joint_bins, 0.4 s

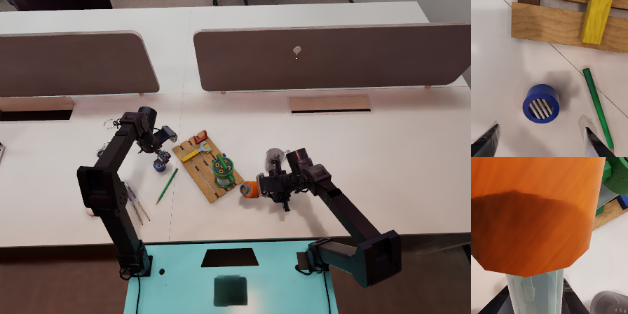R joints 19 69 50 -47 -31 -75, 223 -135 111, 11 59 -80, 97 11 22, 35. L joints -5 110 94 -68 0 43, 382 269 83, 4 -3 -100, -74 -68 -1, 71. Camera -112 -27 968, 48 0 -88, -3 -100 -1

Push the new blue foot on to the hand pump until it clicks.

128 128 128 128 128 128 0 131 134 132 127 127 126 208
